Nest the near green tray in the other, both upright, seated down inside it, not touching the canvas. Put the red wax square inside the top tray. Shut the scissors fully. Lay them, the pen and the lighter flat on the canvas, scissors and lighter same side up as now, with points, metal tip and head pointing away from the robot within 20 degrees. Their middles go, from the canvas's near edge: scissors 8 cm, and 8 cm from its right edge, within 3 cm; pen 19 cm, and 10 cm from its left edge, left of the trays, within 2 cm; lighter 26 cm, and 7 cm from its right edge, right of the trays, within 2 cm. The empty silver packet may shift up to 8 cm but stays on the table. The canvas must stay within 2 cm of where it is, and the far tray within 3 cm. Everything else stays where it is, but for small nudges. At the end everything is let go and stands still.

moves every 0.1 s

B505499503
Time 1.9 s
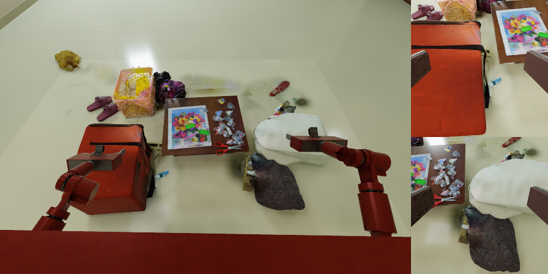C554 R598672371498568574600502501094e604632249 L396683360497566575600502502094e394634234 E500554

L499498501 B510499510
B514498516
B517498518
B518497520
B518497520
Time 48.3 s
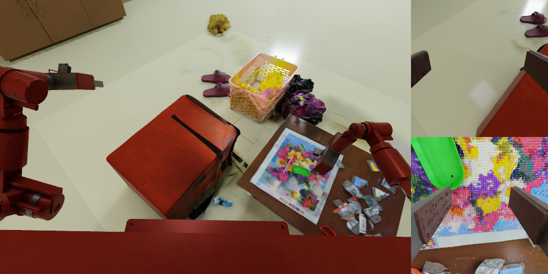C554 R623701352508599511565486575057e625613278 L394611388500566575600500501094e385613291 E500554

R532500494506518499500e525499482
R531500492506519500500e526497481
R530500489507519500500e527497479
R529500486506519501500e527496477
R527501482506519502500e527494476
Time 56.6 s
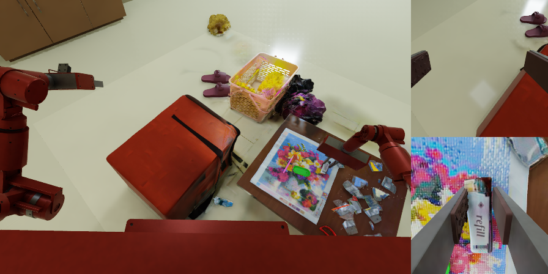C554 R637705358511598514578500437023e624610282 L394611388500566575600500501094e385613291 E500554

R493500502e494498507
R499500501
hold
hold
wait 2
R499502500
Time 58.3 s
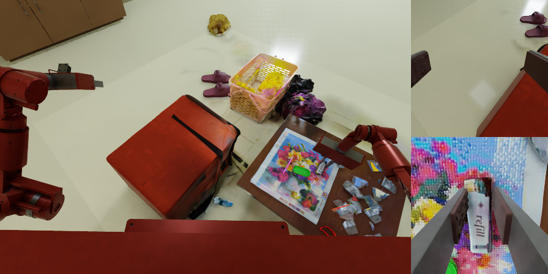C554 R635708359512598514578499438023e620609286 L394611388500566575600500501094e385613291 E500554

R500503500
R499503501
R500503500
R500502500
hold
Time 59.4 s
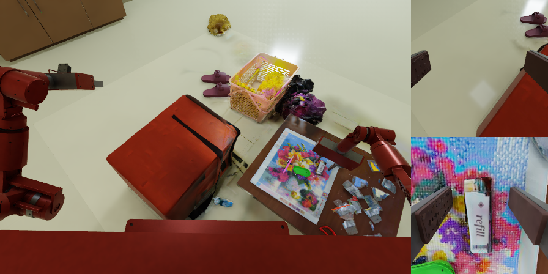C554 R635709360512598514579499438057e620609286 L394611388500566575600500501094e385613291 E500554

R500478500
R500475500
R501476499
R501487499
R501497500
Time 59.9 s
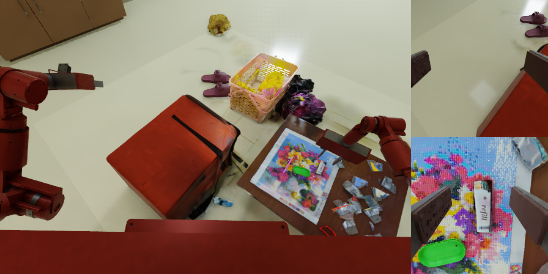C554 R635698360511598514579500439058e624609283 L394611388500566575600500501094e385613291 E500554

hold
hold
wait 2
R506502498501501499500e502501497
R521505494503503495500e510505488
R540507488506504490500e519509476
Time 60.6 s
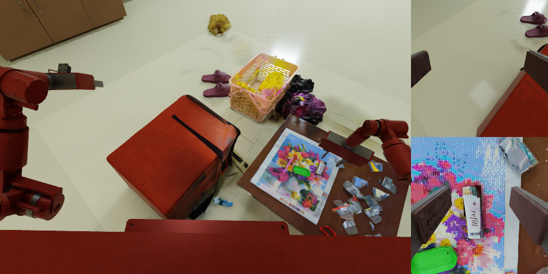C554 R638699359515598516577499436058e626610281 L394611388500566575600500501094e385613291 E500554

R551508481508504487500e526511463
R553507474510503486500e531509454
R547505468511500486500e535505446
R536504461511497488500e536499441
R520503456510493492500e535493440
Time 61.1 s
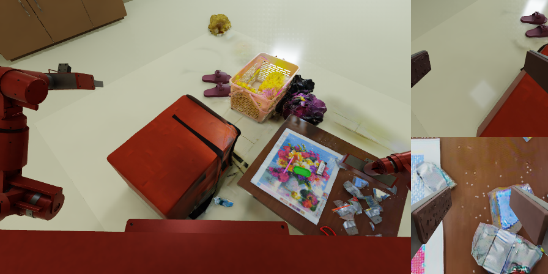C554 R663702343538585536575494434058e643613253 L394611388500566575600500501094e385613291 E500554

R502504454508491496500e532486445
R492505452506491499500e527482453
R485504454503491502500e522481460
R484504461501493503500e516483471
R490503476500496502500e509490484
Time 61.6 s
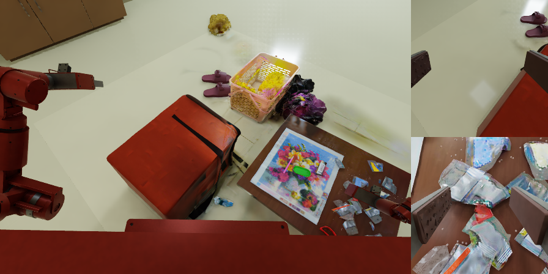C554 R657704321532582548584500445058e655605231 L394611388500566575600500501094e385613291 E500554

R497502490e503496495
R500501498
hold
hold
hold
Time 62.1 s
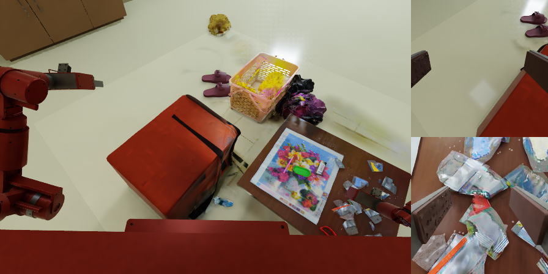C554 R656704319531582548584500446058e656604230 L394611388500566575600500501094e385613291 E500554

R500501501500500500486
R501503501500500500486
R501504501501501500495
R501504500
R500503501
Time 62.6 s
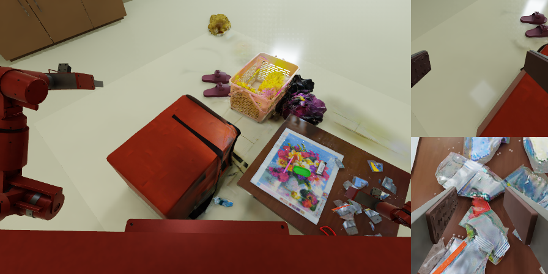C554 R657705320531582549584500446046e655605230 L394611388500566575600500501094e385613291 E500554

R501504501
R501504501
R500504500
R499504500
R500504500
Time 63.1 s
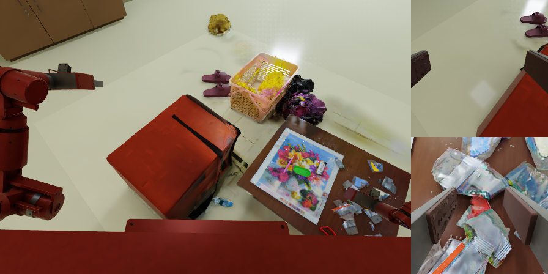C554 R657707320531582548584500446046e655606231 L394611388500566575600500501094e385613291 E500554

R500503500
R500503500
R500503501
R500503500
R500503500
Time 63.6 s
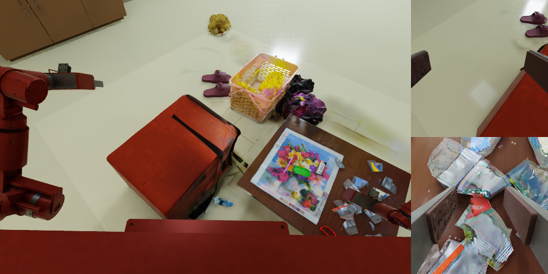C554 R657708320531582548584500446046e654607231 L394611388500566575600500501094e385613291 E500554

R500503500
R500502500
hold
R500502500
R500502500
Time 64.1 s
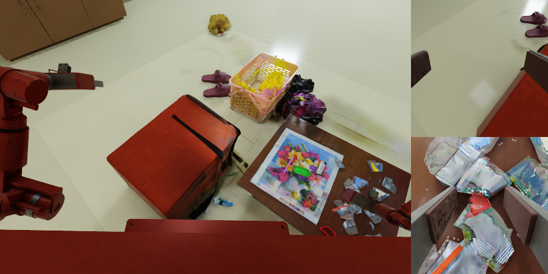C554 R657709320531582548584500446046e654607231 L394611388500566575600500501094e385613291 E500554

R500502500
hold
R500502500
R500500500
hold
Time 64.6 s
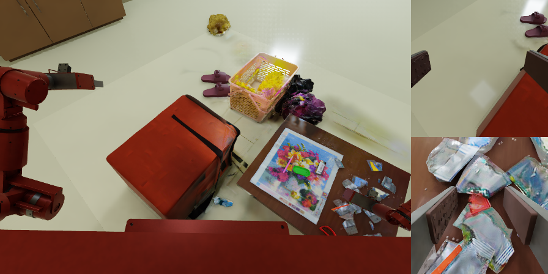C554 R657709320531582549584500446046e654607231 L394611388500566575600500501094e385613291 E500554

hold
hold
R500501500500500500495
R500501500500500500495
R500500500500500500491
R500500500500500500491
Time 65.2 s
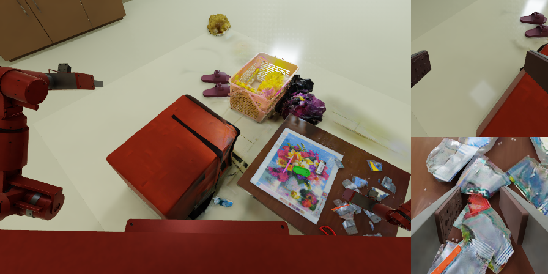C554 R657709320531582549584500446036e654607231 L394611388500566575600500501094e385613291 E500554

R500500500500500500491
R501500500500500500491
R500500500500500500491
R500500500500500500491
R500500500500500500491
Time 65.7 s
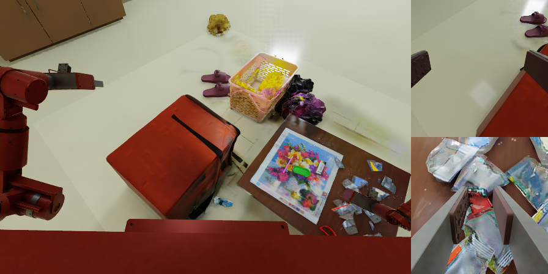C554 R657709320531581549584500446024e654607231 L394611388500566575600500501094e385613291 E500554

R500500500500500500491
R500500500500500500495
R500496500500500500495
R500492500500500500495
R501481500500500499505
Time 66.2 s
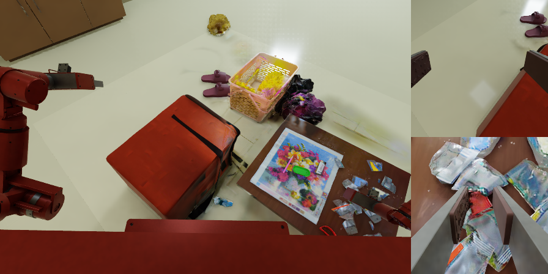C554 R657707320531581549584500446024e654606231 L394611388500566575600500501094e385613291 E500554

R500469500
R501480500
R502496500
hold
hold
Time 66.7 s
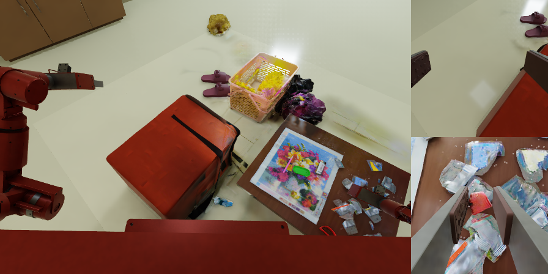C554 R657700321532581549584500446024e656604230 L394611388500566575600500501094e385613291 E500554

R495501505e497504503
R482504518501498500500e488515509
R464506533502495500500e476528517
R448506543502494500500e464536523
R437506547501494500500e453539528
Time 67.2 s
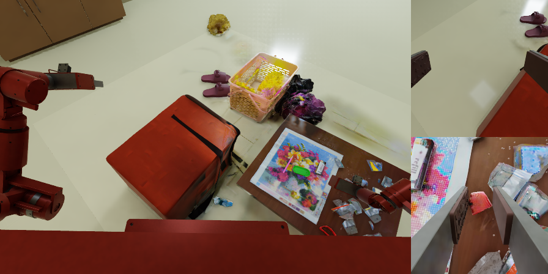C554 R640702335529580552588499452024e645615238 L394611388500566575600500501094e385613291 E500554

R430505544500494501500e447537529
R430504537499494501500e446530526
R433503529499494502500e448523523
R446501520498495502500e458516517
R468500510498497501500e474508510
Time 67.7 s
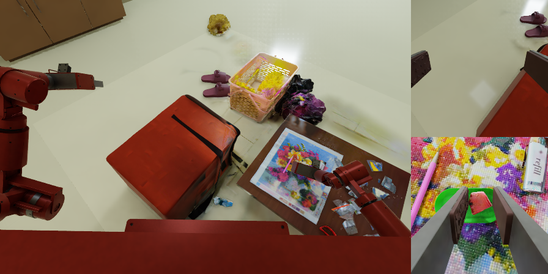C554 R609704352522582553592500462024e621628250 L394611388500566575600500501094e385613291 E500554

R488500504e490503504
R498500501
hold
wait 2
R502502500
R502503501
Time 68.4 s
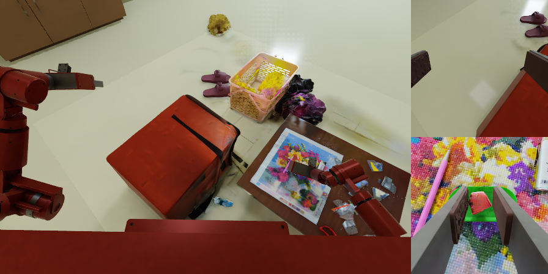C554 R608704352522582553592500462024e619628251 L394611388500566575600500501094e385613291 E500554

R502502501
R502502501
R501503500
R500503500
R500502500
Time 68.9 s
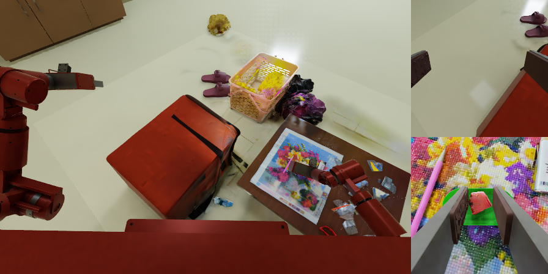C554 R609705353522582553592500462024e619628251 L394611388500566575600500501094e385613291 E500554

R500501500
hold
hold
hold
R499500500501500500514
R499500500501500500513
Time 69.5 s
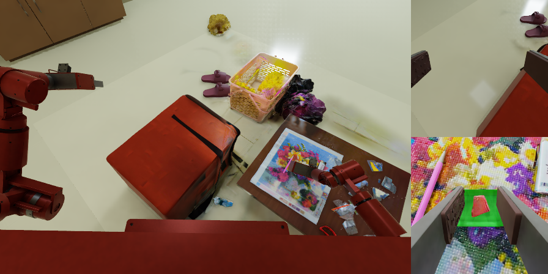C554 R609705353522582553592500462034e619628251 L394611388500566575600500501094e385613291 E500554

R500490500500500499505
R500479500
R499476500
R501476500
R501486500
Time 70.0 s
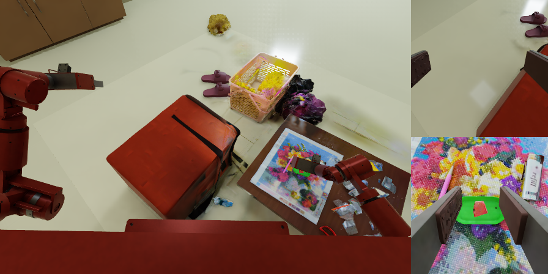C554 R608696353523582553592499462037e621628251 L394611388500566575600500501094e385613291 E500554

R501498500
hold
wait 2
R499500499500498500500e502499499
R498500496498494498500e508497499
R496500491496488496500e515494499
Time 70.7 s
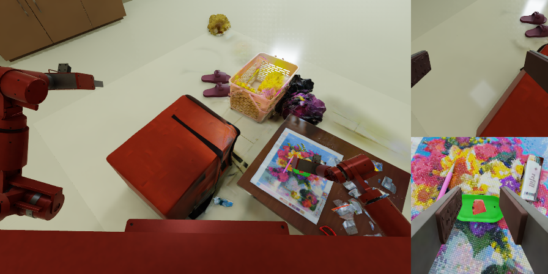C554 R608696352522582553594498465037e622627251 L394611388500566575600500501094e385613291 E500554

R495502483494482494500e522491497
R496504475491477493500e527488496
R496507466489473492500e530485495
R498509457487472492500e532482494
R500511447485470492500e533480493
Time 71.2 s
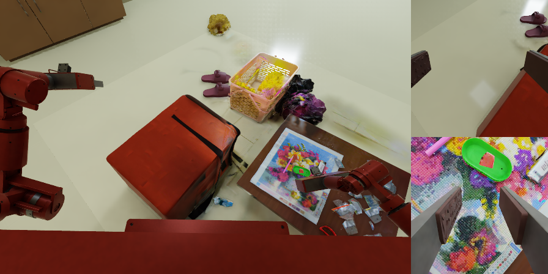C554 R605699333509590542597482518037e638619248 L394611388500566575600500501094e385613291 E500554

R504513437483469492500e533478491
R506513431482471494500e531477490
R509510428482473496500e529476489
R511507427482475497500e526476488
R511504433484479499500e521479489
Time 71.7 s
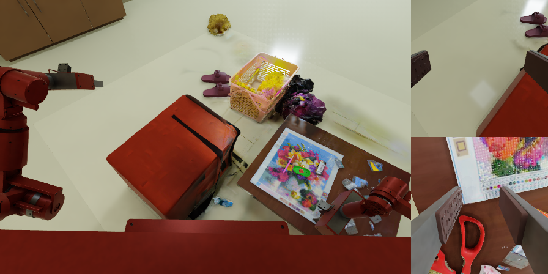C554 R608704296502599513572489569037e653607243 L394611388500566575600500501094e385613291 E500554

R510501441486483500500e518481489
R508499456490488500500e512486492
R504499474494493501500e507492495
R501500490498498501500e503497498
R500500497
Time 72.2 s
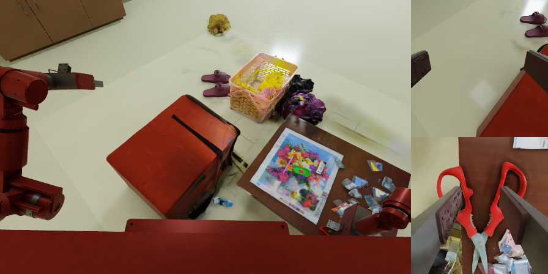C554 R610704280500600501560500580037e658602239 L394611388500566575600500501094e385613291 E500554

hold
hold
hold
R499502500499500500526
R498503501498500501526
R497503501498500501511
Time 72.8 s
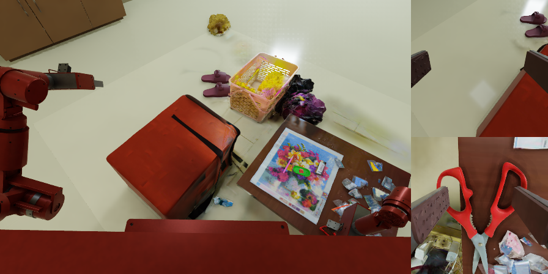C554 R610704280499600499561501579063e657602240 L394611388500566575600500501094e385613291 E500554

R498503501498500501500e492511493
R498502501e491512490
R498503498
R499503499
R500502500
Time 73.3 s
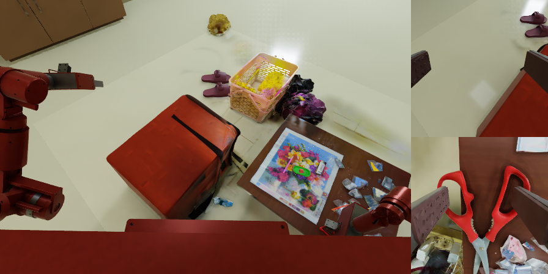C554 R609706280499600497561503579063e655605238 L394611388500566575600500501094e385613291 E500554

hold
hold
hold
R500501499499500501500
R501502498
R501503499
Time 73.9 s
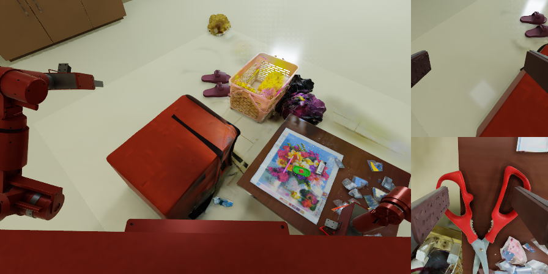C554 R610706281498600497561504579063e655605238 L394611388500566575600500501094e385613291 E500554

R501504500
R500504500e495506494
R500504499e495507493
R500505498
R500504500
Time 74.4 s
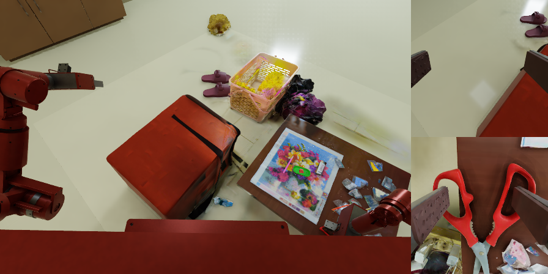C554 R610708280498600497561504579063e654607236 L394611388500566575600500501094e385613291 E500554

R499503500
R500503500
R500503500
R500503500
R500503499
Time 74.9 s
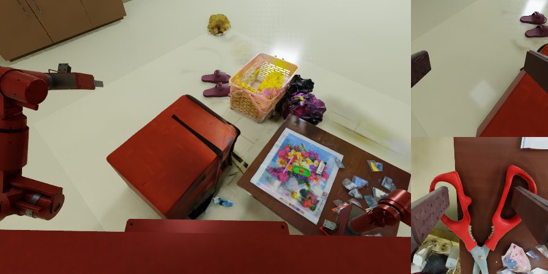C554 R610709280498600497561504579063e653608236 L394611388500566575600500501094e385613291 E500554

R500502499
hold
hold
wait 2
R500501500500501500460
R500501500501501499460
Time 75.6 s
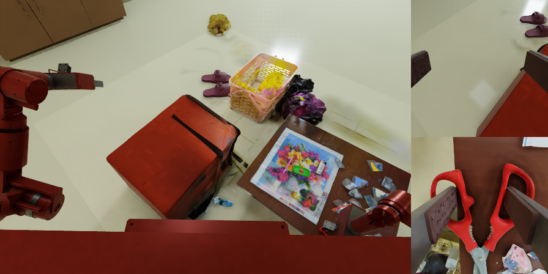C554 R610710280498600497561504579038e653608236 L394611388500566575600500501094e385613291 E500554

R500500500501500499460
R500500500500500500478
R500500500500500500489
R500501500500500500489
R500501501500500500489
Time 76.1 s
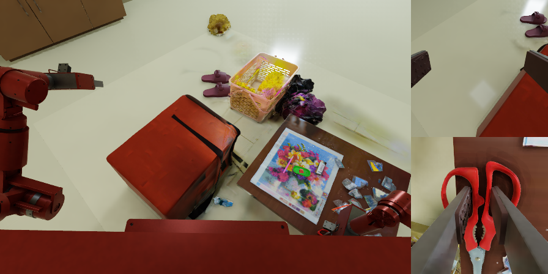C554 R610710280498600497561503579019e653608236 L394611388500566575600500501094e385613291 E500554

R500481500
R500463500
R501477501
R500495500
hold
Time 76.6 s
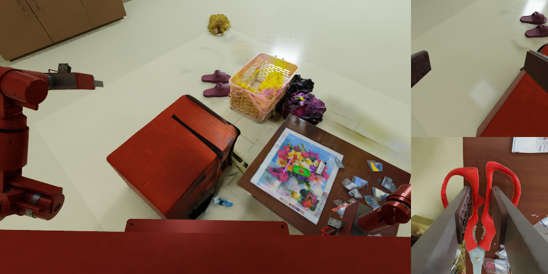C554 R610701280498600497561503579019e655605236 L394611388500566575600500501094e385613291 E500554

hold
R500500501e500500500
R499501502501497500490e499501501
R498502504501493500490e498502502
R497502506500490500490e496504505
R496502508500488500490e495505506
R495503509501485500490e495505507
